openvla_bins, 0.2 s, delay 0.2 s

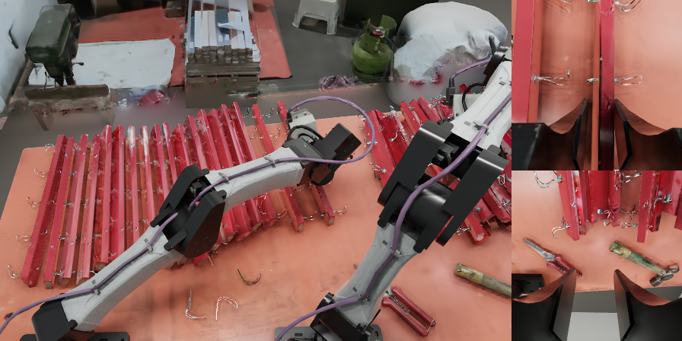R 382 15 713, 0 48 88, 100 -2 2, 41. L 125 -22 957, -10 -30 95, 94 -33 -1, 26. Camera 764, 0 -63 -78

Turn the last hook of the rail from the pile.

128 128 128 128 128 128 118 128 124 124 129 129 128 132
